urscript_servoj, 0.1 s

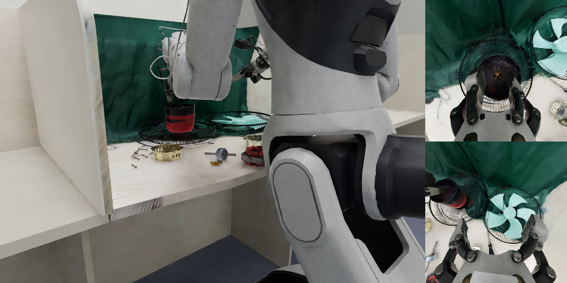R joints -88 -73 90 -127 -74 1 63, 461 -243 218, 82 13 -56, 17 -99 2, 120. L joints 59 -97 -67 -82 85 -5 -58, 553 -9 154, 63 -36 -69, -50 -87 0, 44. Camera -380 590 298, 74 -61 -27, -63 -77 1
servoj([-1.5431, -1.2800, 1.5782, -2.2121, -1.2841, 0.0093, 1.1039]) # right
rq_move(0) # right
servoj([1.0312, -1.6947, -1.1607, -1.4389, 1.4767, -0.0861, -1.0109]) # left
rq_move(161) # left

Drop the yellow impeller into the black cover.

servoj([1.0679, -1.6781, -1.1574, -1.5390, 1.4688, -0.0927, -1.0727]) # left
rq_move(159) # left
